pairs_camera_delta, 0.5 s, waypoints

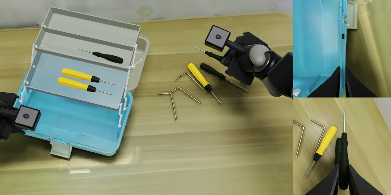R 191 -89 873, -32 -5 94, 44 -89 10, 13. L -290 74 845, 32 45 84, -25 89 -38, 7. Camera 879, 0 -38 -92

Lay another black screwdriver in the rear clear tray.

R: position x=-188 y=-62 z=-50 rotation rx=+6.9 ry=+0.9 rz=-9.7 grip=-13 | L: position x=+0 y=+0 z=+0 rotation rx=-0.1 ry=-0.1 rz=+0.0 grip=-7
